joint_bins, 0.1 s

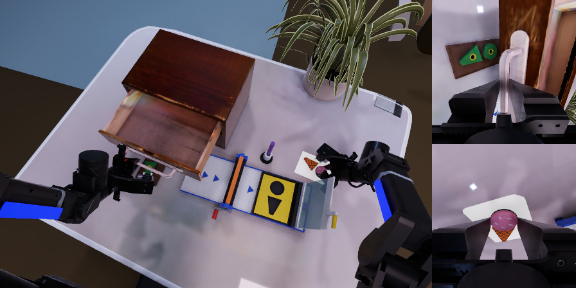R joints -9 163 135 -46 -23 -67, 550 -285 18, 19 36 -91, -87 49 1, 39. L joints 4 103 23 42 9 94, 352 283 148, 71 -5 -71, 70 -6 71, 13. Camera 225 -25 803, 36 14 -92, 32 -95 -2

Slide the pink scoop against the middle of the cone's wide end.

128 128 128 128 128 128 80 128 128 128 128 128 128 0
